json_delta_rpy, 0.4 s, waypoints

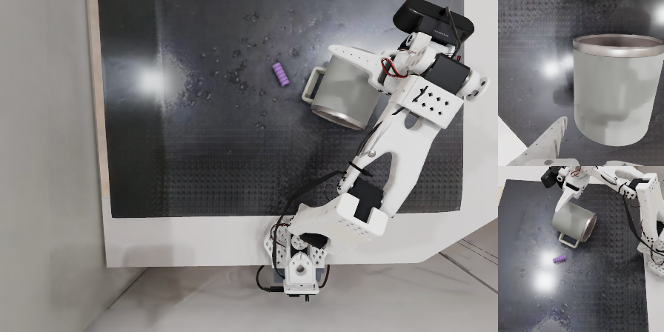R 226 -124 91, 10 -3 -99, 42 91 1, 114. Camera 150 31 563, -8 8 -99, -3 -100 -8

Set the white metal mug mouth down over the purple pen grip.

{"arm": {"position": {"x": 10.0, "y": -2.2, "z": -45.7}, "rotation": {"roll": 2.4, "pitch": 4.2, "yaw": 0.4}, "grip": 1.00}}
